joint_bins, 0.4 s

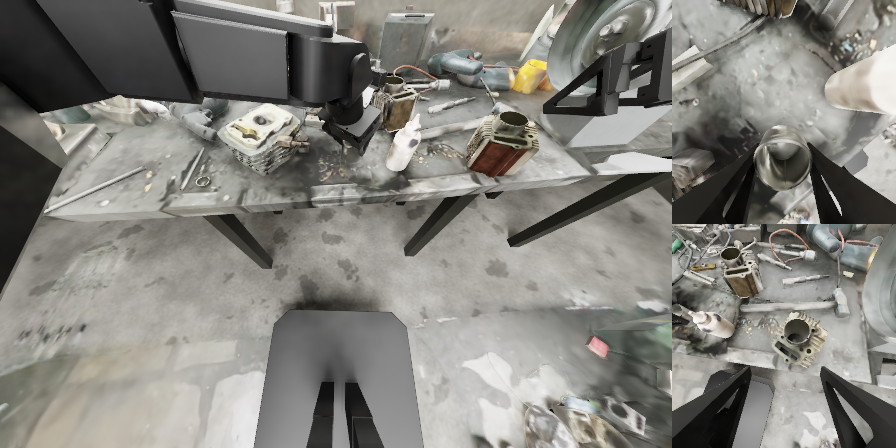R joints -73 77 59 -124 -87 -31 67, 520 -327 183, 62 17 -77, 26 -97 0, 79. L joints 92 -18 -100 99 99 41 -60, 581 -7 52, 23 -19 -95, -63 -78 0, 51. Torso joints 100. Base. Camera 215 24 333, 50 1 -87, 2 -100 1

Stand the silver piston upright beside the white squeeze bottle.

128 128 128 128 128 128 128 203 125 128 126 128 126 128 131 104 128 128 128 128
